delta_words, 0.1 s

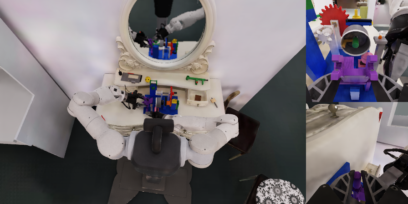R -31 1193 541, -77 44 47, -48 -87 3, 14. L -43 1164 609, 88 46 -6, -6 -1 -100, 45. Camera 1242, 1 88 47, 100 -1 0

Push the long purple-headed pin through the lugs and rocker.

R right 0 tipaway 0 close 14 L left 4 down 2 tipnear 1 tipright 6 close 3
